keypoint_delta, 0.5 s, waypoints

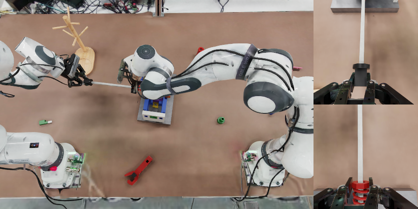R -130 934 442, -25 97 3, 13 0 99, 34. L -400 940 478, 50 86 -6, -13 0 -99, 24. Camera 1039, 0 94 34, 100 0 0

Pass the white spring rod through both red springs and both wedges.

R500500500504500534496500466 L512500499506498522500498475
